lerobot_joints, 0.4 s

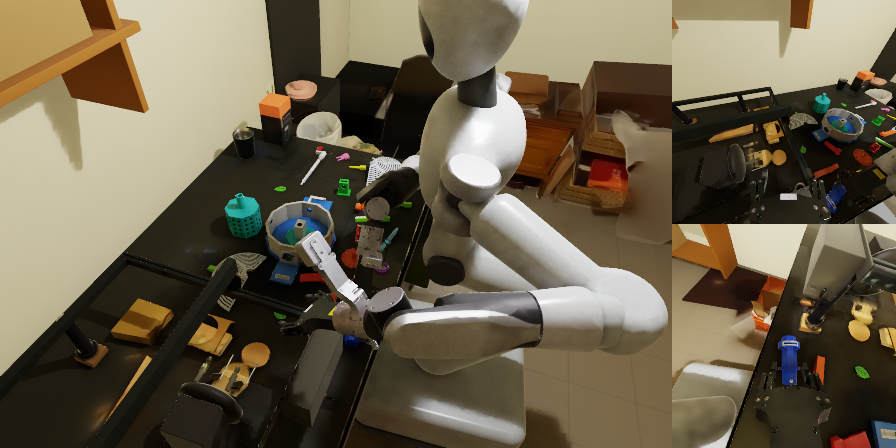R joints 22 5 -71 -101 -13 47 38, 183 248 59, -1 73 -69, 97 16 15, 47. L joints 79 34 -83 -126 -56 30 -49, 253 438 279, 74 -29 -60, -37 -93 0, 69. Camera 44 879 976, 21 -69 -69, -96 -29 0
{"right_j1.pos": 21.8, "right_j2.pos": 4.5, "right_j3.pos": -70.9, "right_j4.pos": -100.8, "right_j5.pos": -12.9, "right_j6.pos": 47.0, "right_j7.pos": 38.1, "right_grip.pos": 68, "left_j1.pos": 79.4, "left_j2.pos": 34.4, "left_j3.pos": -82.9, "left_j4.pos": -126.1, "left_j5.pos": -55.7, "left_j6.pos": 30.3, "left_j7.pos": -49.3, "left_grip.pos": 100}

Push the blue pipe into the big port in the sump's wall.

{"right_j1.pos": 20.9, "right_j2.pos": 3.0, "right_j3.pos": -71.2, "right_j4.pos": -97.7, "right_j5.pos": -13.2, "right_j6.pos": 44.9, "right_j7.pos": 36.3, "right_grip.pos": 67, "left_j1.pos": 79.4, "left_j2.pos": 34.4, "left_j3.pos": -82.9, "left_j4.pos": -126.1, "left_j5.pos": -55.7, "left_j6.pos": 30.3, "left_j7.pos": -49.3, "left_grip.pos": 100}
